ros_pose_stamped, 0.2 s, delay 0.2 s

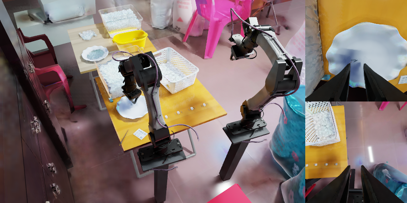R 274 -268 259, 48 2 -87, 3 -100 -1, 23. L 352 271 42, 2 -2 -100, -93 -36 -1, 29. Camera -559 448 991, 66 -21 -72, -31 -95 -1
right_pose: {position: {x: 0.2745, y: -0.2679, z: 0.2591}, orientation: {x: -0.968, y: -0.014, z: -0.250, w: 0.008}}
right_gripper: {position: 0.0231}
left_pose: {position: {x: 0.3520, y: 0.2712, z: 0.0422}, orientation: {x: 0.824, y: -0.566, z: 0.014, w: 0.001}}
left_gripper: {position: 0.0287}

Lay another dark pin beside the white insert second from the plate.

right_pose: {position: {x: 0.2745, y: -0.2678, z: 0.2590}, orientation: {x: -0.968, y: -0.014, z: -0.250, w: 0.008}}
left_pose: {position: {x: 0.3589, y: 0.2785, z: 0.0357}, orientation: {x: 0.765, y: -0.644, z: -0.004, w: 0.004}}
left_gripper: {position: 0.0285}
